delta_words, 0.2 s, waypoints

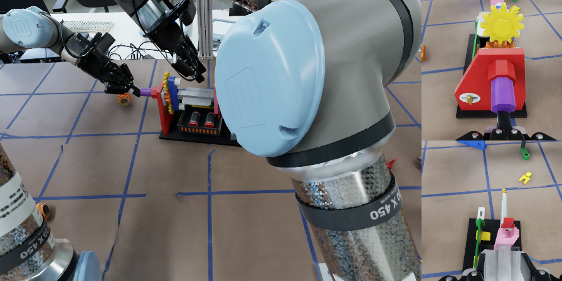R -37 389 580, 58 81 -6, -7 -2 -100, 42. L -238 467 601, 73 67 -12, -17 0 -99, 0. Camera 612, -2 76 65, 100 2 0

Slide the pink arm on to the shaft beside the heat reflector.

R right 21 up 33 away 19 tipnear 5 ccw 19 tipleft 8 close 1 L right 0 open 1
